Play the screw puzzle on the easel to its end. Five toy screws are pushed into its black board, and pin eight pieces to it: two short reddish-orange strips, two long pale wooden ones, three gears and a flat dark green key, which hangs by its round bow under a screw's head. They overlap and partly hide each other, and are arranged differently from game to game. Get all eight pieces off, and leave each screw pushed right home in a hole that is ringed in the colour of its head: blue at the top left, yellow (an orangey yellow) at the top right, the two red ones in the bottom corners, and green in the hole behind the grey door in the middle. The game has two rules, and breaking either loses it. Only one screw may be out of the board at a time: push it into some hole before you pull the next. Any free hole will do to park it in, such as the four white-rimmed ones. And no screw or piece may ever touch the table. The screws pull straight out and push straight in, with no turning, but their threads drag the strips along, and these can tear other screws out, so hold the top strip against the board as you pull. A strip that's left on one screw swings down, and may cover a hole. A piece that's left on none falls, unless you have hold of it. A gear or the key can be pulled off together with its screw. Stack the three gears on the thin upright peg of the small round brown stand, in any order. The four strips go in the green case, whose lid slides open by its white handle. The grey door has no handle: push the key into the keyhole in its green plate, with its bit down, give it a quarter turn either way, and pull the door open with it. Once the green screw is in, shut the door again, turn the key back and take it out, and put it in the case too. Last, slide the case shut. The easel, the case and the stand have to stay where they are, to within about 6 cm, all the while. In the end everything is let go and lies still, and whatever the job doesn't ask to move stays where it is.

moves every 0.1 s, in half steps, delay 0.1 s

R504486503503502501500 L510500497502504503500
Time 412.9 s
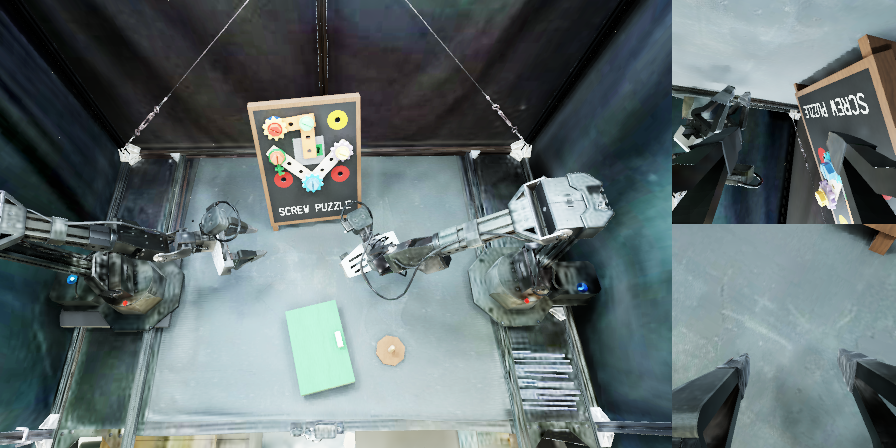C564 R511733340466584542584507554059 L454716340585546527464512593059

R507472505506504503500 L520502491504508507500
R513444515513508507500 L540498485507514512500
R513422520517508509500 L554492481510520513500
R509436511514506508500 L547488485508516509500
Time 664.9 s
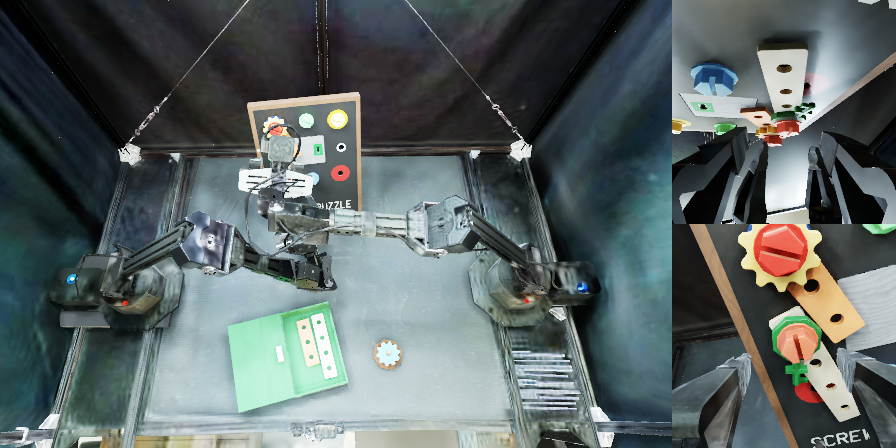C564 R465683377488543589598521503059 L473701367470462587405520476049

R501518513 L496508521505498497500
R501516513 L496506518
R500520512 L496504514
R502516515 L497502511
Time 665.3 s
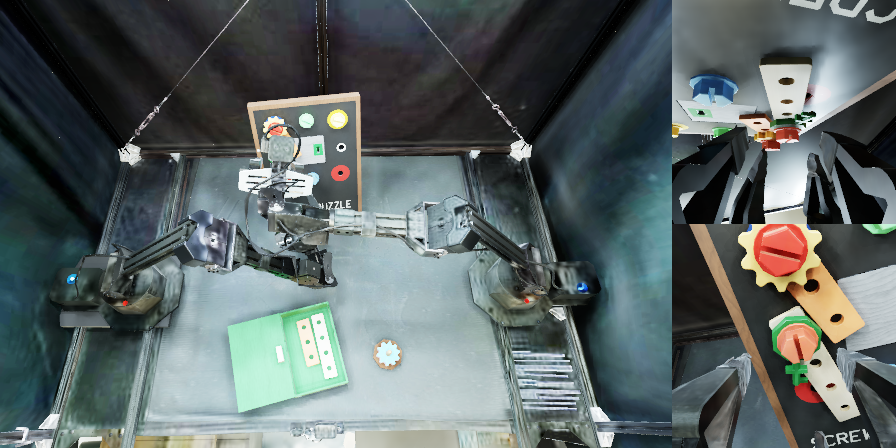C564 R465683377488543589598521503059 L473702369469461587405522476049

R501520513 L498502508
R501518513 L497504506
R500516512 L497502506
R501520513 L498504505
R501518513 L497504506
R501516513 L497502506
R501518513 L497502506
R502516515 L497502506
R501518513 L497502506
R502514512 L498502505
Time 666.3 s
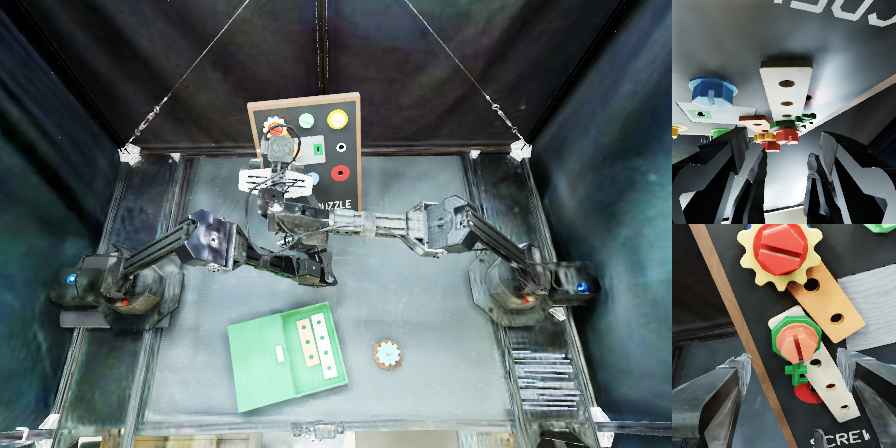C564 R465684378488543589598521503059 L473702370469461587405522476049

R500512509
R500510509
R499512507
R499510507
R500512509
R500510509
R500510509
R500510509
R499510507
R500510509
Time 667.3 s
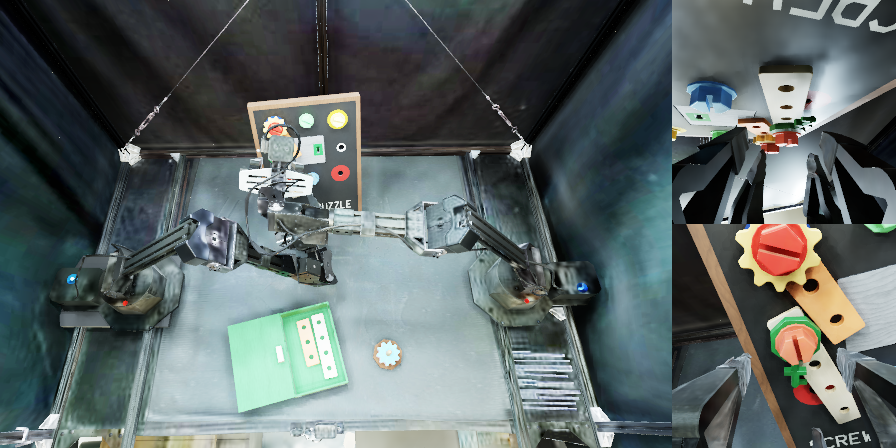C564 R465684378488543590598521503059 L473703370469460586406522476049

R501506506
R500508504
R500506504
R499506503
R500506504
R497510499 L501496497499500498500
R494512494499500498500 L502492495498498497500
R496514493 L502490492
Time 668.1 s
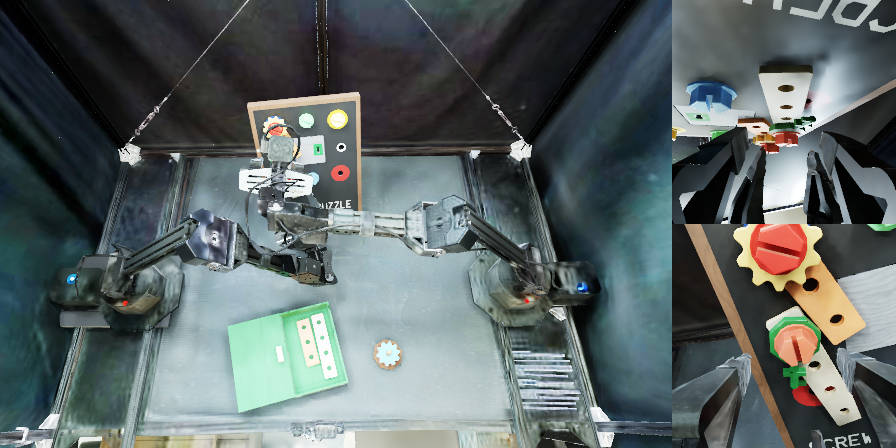C564 R465685378489543590598520503059 L473703370468461586406523476049

R498504497 L500496496
R500500500 L499502498498500501500
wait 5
L500500496
hold
hold
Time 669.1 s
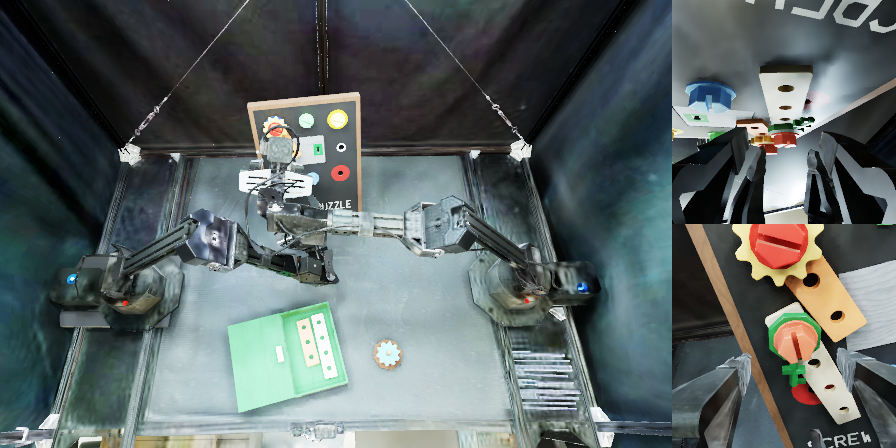C564 R465686378489543589598519502059 L472703370467462586406523475049

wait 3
R501500506500502500500 L500494500
R501506511 L498492505
R501510513501502502500 L497488506
R502510515 L498488505
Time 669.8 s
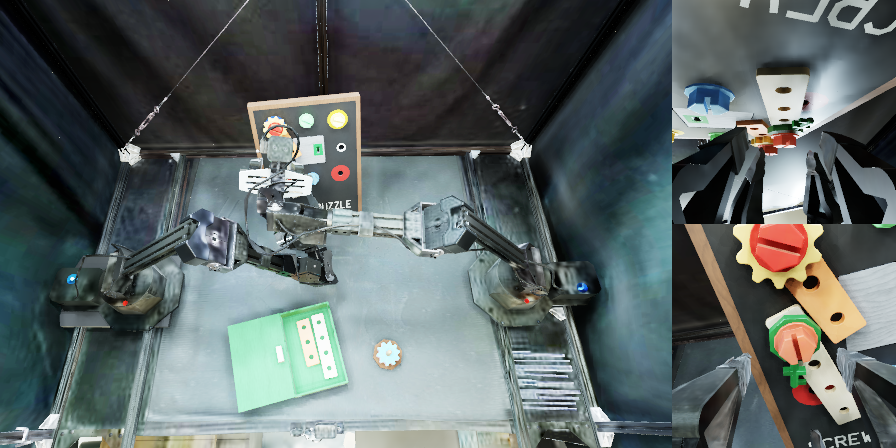C564 R465685379489543589598520502059 L472703370468461586406522475049

R503512517 L498486505
R503516517 L499488503
R503516517 L499490503
R501516518 L499490503
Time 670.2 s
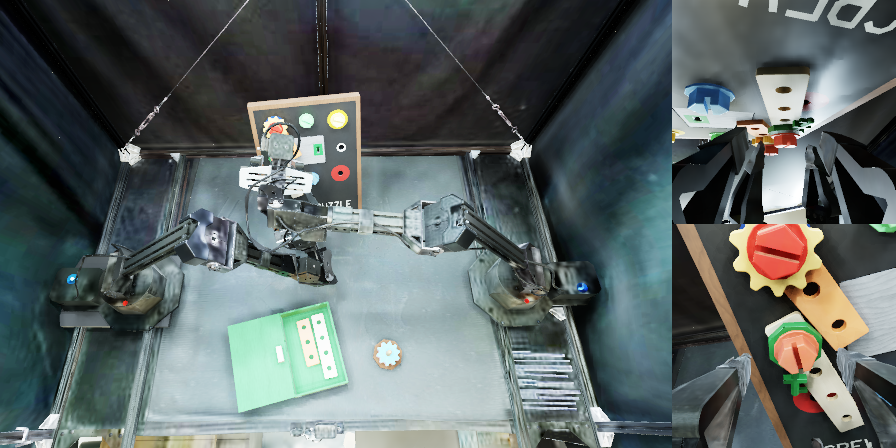C564 R465686381489543590598521502059 L472703370468461587406522475049

R500520516 L499488503
R500520516 L500488504
R500516516 L500498504500502500500
R499514514 L498506505499500503500
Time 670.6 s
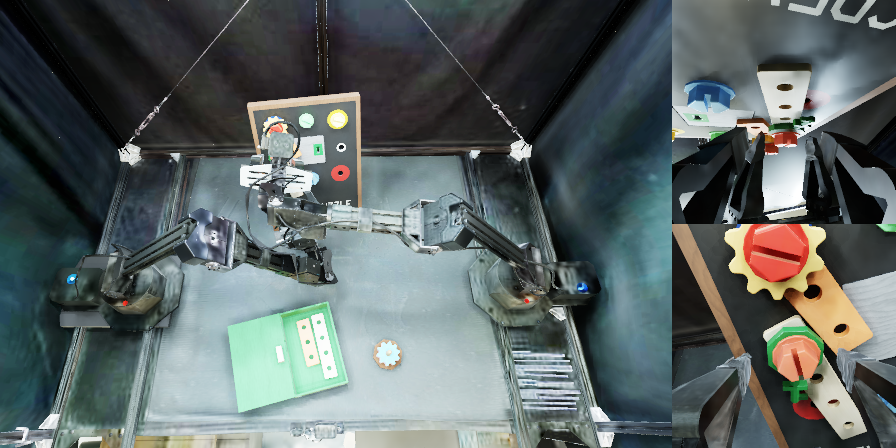C564 R465687382489543590598520502059 L472702370468461587406522476049

R501514513 L498504505
R500512509 L497506511
R501508506 L497508515
R501506506 L496510521
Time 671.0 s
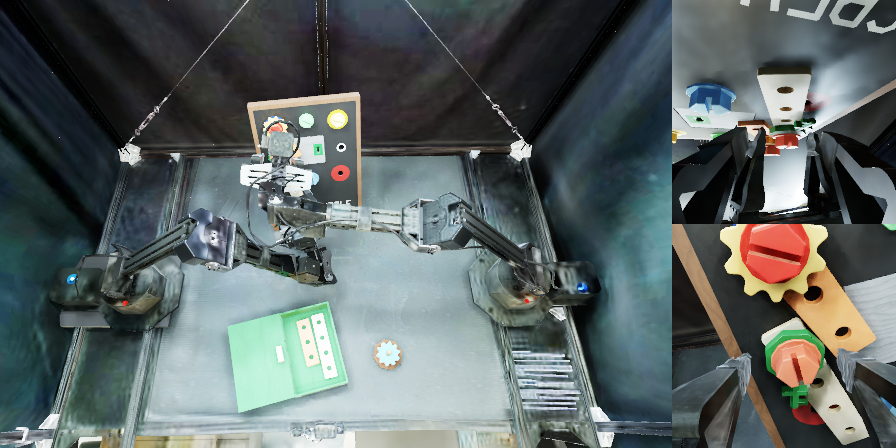C564 R465688384490543590598520502059 L473703371469462587405522476049

R499506507 L493510525
R499506507 L493512520
R501506506 L495512519
R500506504 L496516521
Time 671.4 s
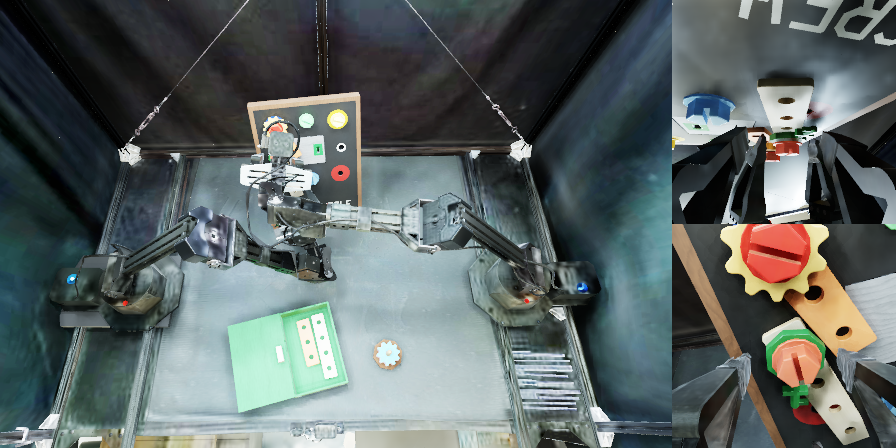C564 R465688384490543590598520502059 L472703373469462587405522476049

R501508506 L497514515
R500506504 L495514519
R500508504 L496514521
R501506506 L495512516
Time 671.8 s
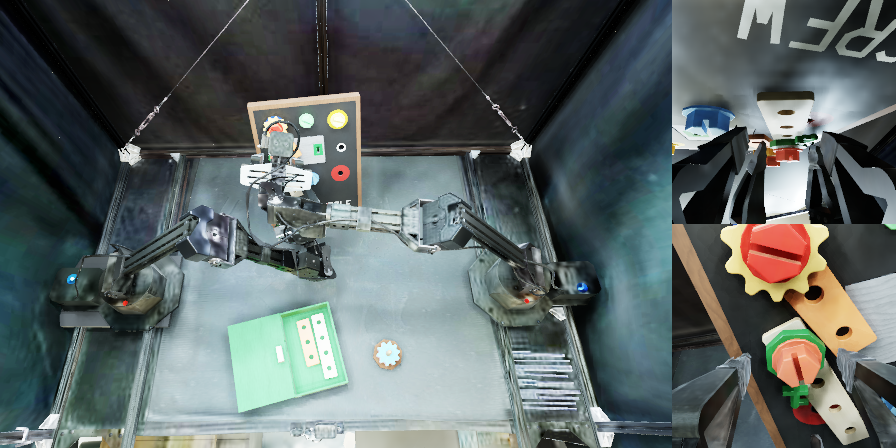C564 R465688384490543590598520502059 L472704375469462587405521476049

R500506504 L495514519
R500506504 L495514519
R500506504 L495512519
R501508506 L495512519
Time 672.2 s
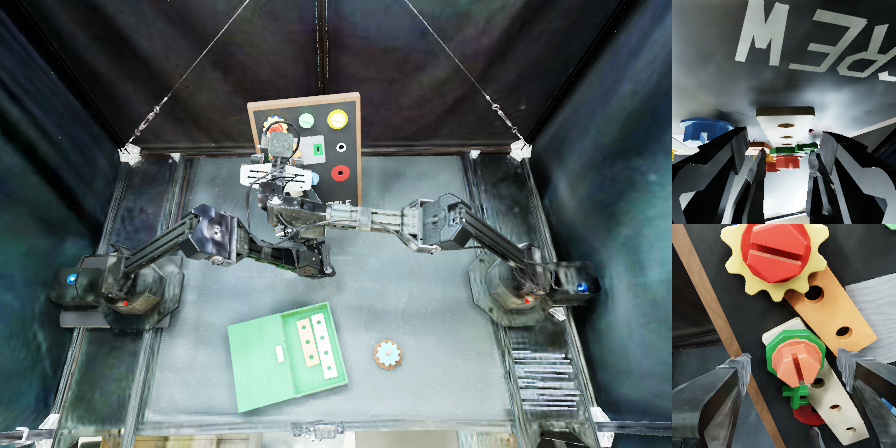C564 R465688384490543590598520502059 L472705376469462587405521476049

R501506506 L493514520
R501506506 L493512520
R503506505 L493512520
R502506503 L493512520
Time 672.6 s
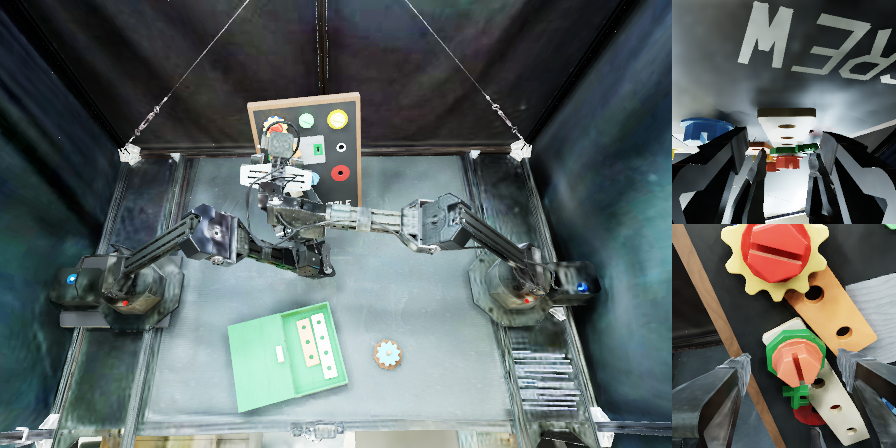C564 R465688384490543590598520502059 L472705376469461587405522477049

R503506505 L493512520
R503506505 L493514520
R500500500 L500500500500500500500
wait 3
R500498500498498501500
R502496499
R500496496498498501460 L499502503500500500460
R503494498498498501460 L498502501500500500460
R504494500500500500460 L497502502500500500463
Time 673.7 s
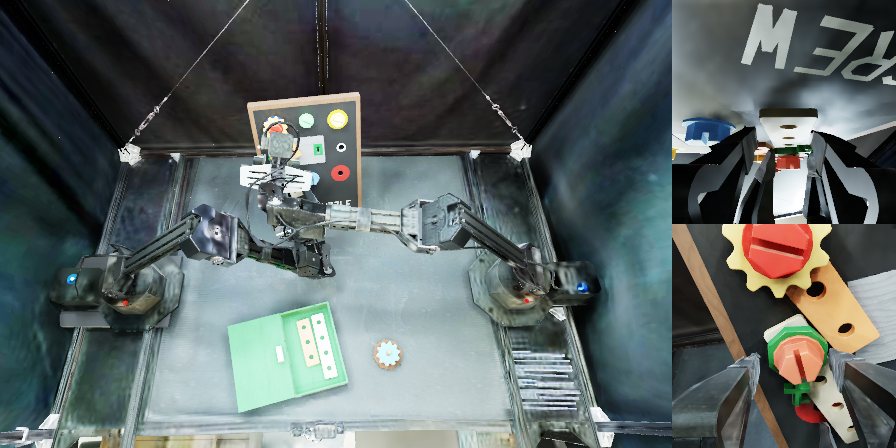C564 R464689383489543589598521502043 L472705376470461587405522477033

R505492502500500500462 L498502501500500500470
R503494498498500501462 L499502503500498500470
R503492501501500502462 L497500502500498500470
R502492499 L498504501
R503492501 L499502503
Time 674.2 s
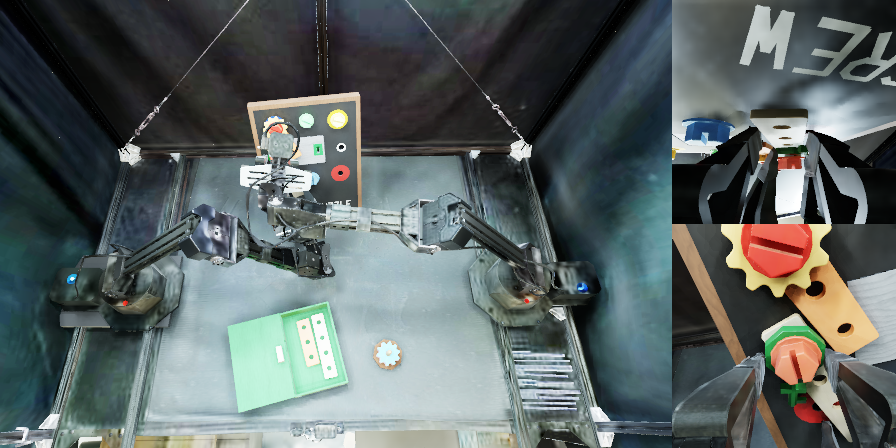C564 R464689383489543590598521502039 L472705376470461587405522477030

R502490499 L499504503
R502492499 L499502503
R503492498 L497502502
R503492498 L499502503
R503492498 L499502503
R502490499
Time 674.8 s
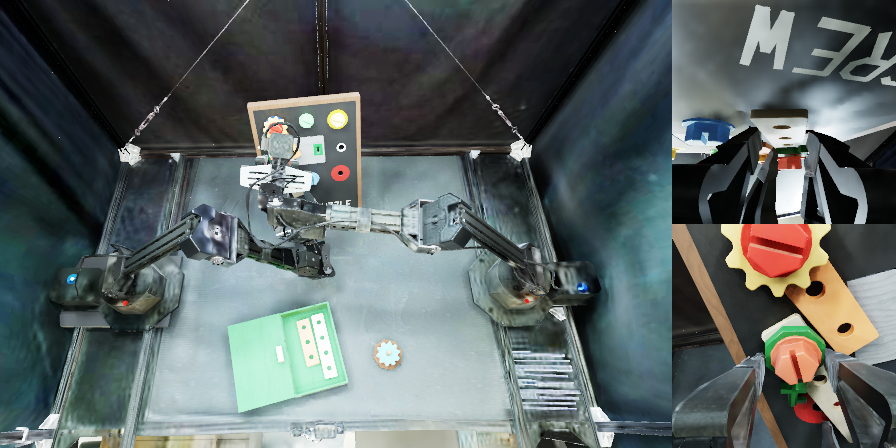C564 R464689383489543590598521502039 L472705376470461587405522477030

R503492501
R503492498
R504490500
R504492500
R503492498
R504492500
R504492500
R503492501
R503490498
R504492500
R504492500
R503492498
R504492500
R503492501
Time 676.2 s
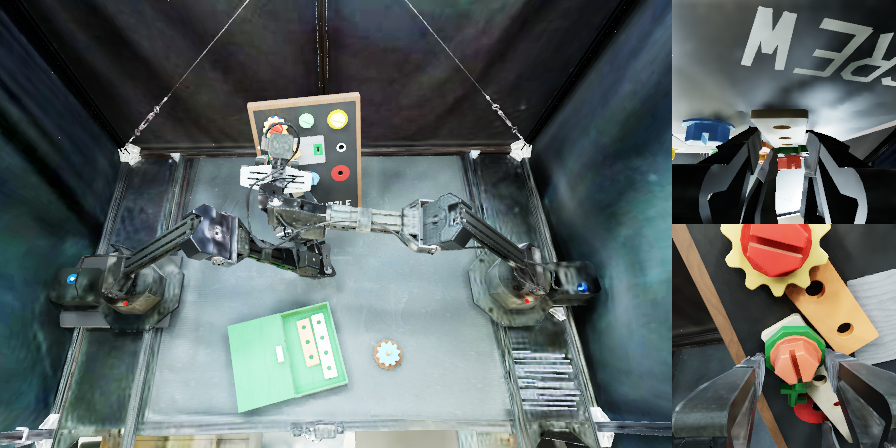C564 R464689383489543590598521502039 L472705376470461587405522477030

R503492501
R503492501
R503490501
R503490501
R503494501
R503490489 L497498499
R505486484499498498490 L499496498
R504482475 L496496497
R504480470498500501490 L498498497
R504474466
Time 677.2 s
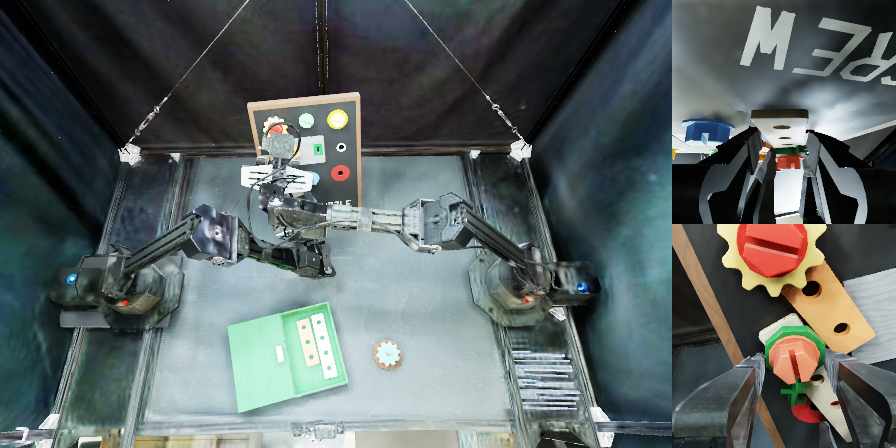C564 R465689383490543590598520502039 L472705376470461587405522477030

R503472460 L498496497
R504468450 L498496497
R504466445
R504466445 L499498498
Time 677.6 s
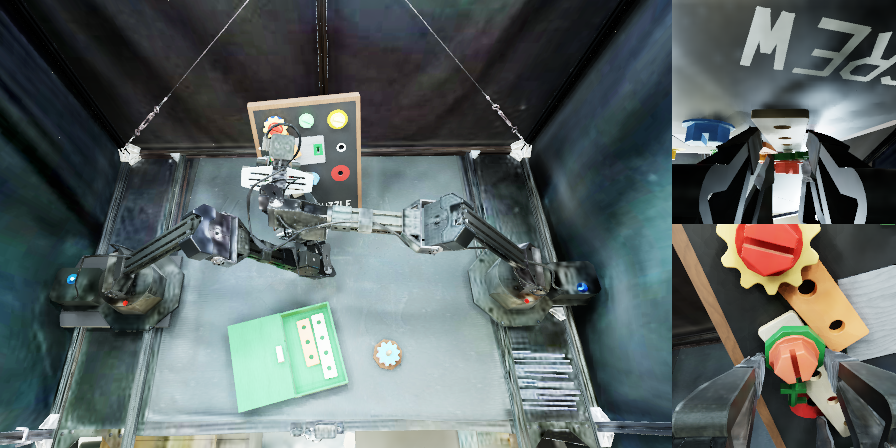C564 R466688381490543590598520501039 L472705376470461587405522477030

R503470448
R502472458
R500472463
R500472468 L499496498
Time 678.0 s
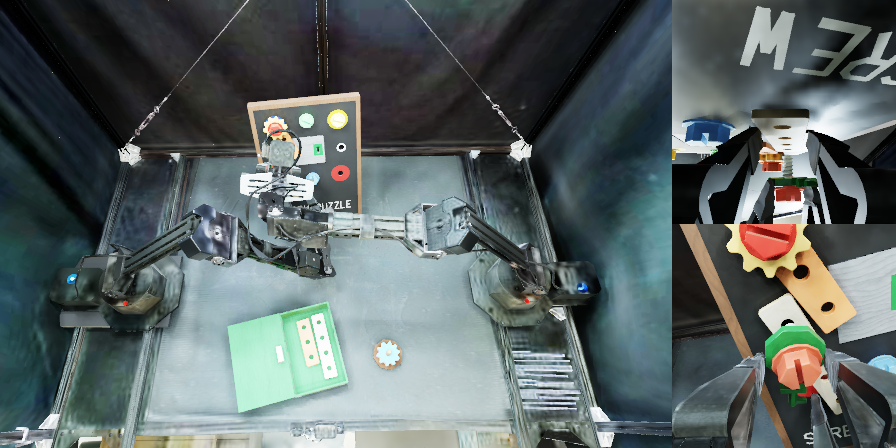C564 R466686376491544589598519500039 L472705376470461587405522477030

R501472465 L499498498
R499470469502496503490
R499474473502496503490
R500476479
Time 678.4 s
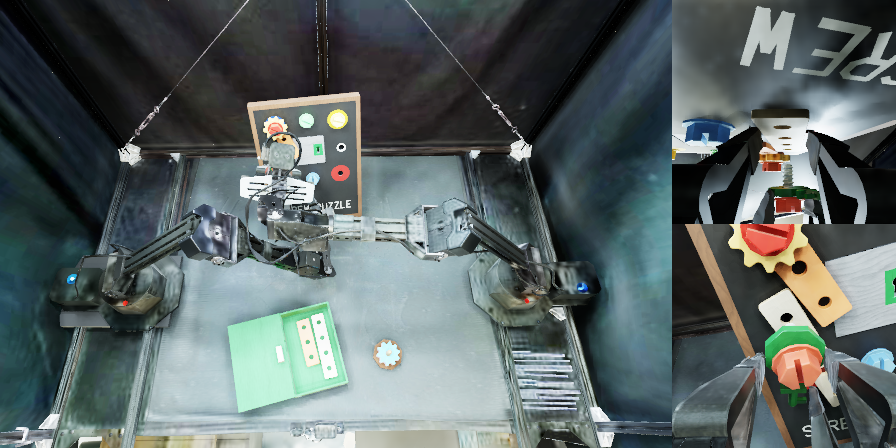C564 R466685374491544589598519500039 L472705376470461587405522477030

R499478482
R498478480
R498478480
R498476480
R499478482
R499476482
R499478482
R499478482
R497478483
R496478481
R499478482
R498476480
R498478480
R499478482
R496478481
R498476480
R499478482
R496476481
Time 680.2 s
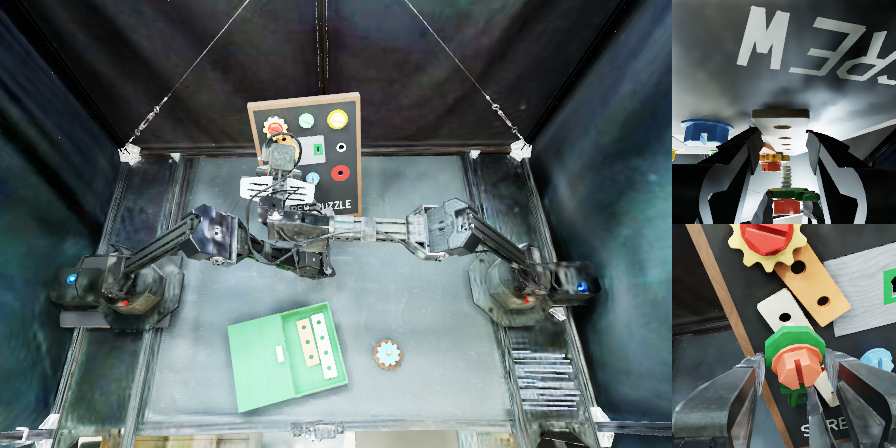C564 R467685374491544589598519500039 L472705376469461587405522476030

R496478481
R496476481
R497478483
R496478481
R496478481
R500472475501496502490
R500472468503494498490 L502498499501502497490
R506466462507490492490
R511468457509488483490 L501500497500502500490
R520468454514486476490 L501496493
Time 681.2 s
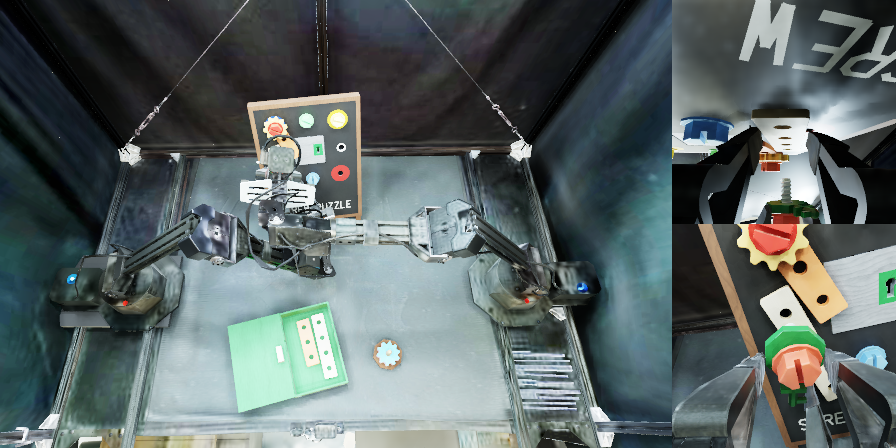C564 R467682370490542590599516504039 L472705376469462587405522477030

R525468451516484471490 L503494485
R527468450518480467490 L502488467497500502490
R531468453519480464490 L499484450496502505490
R529476461516484468490 L497480429492504507490
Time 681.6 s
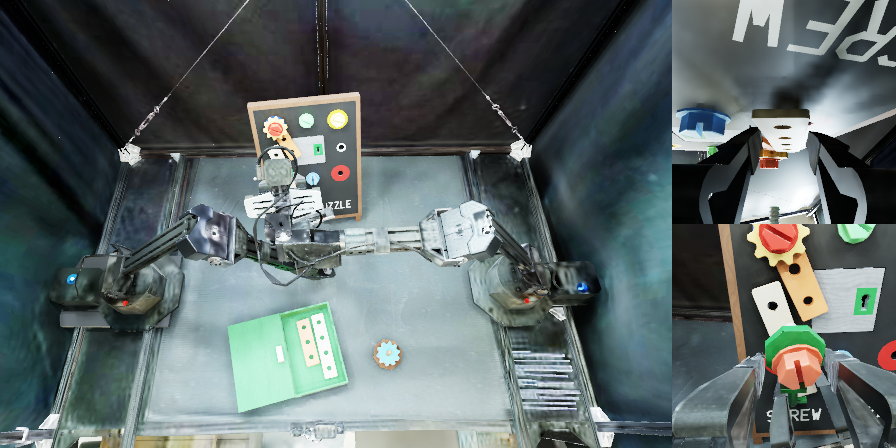C564 R471679364489536593599496514039 L471703374469462587405522476030

R525478467513486474490 L492478420490506506490
R519480476511490482490 L491480431491506505490
R513484482508492489490 L486482434490508506490
R507488484505494493490 L482484430486508508490
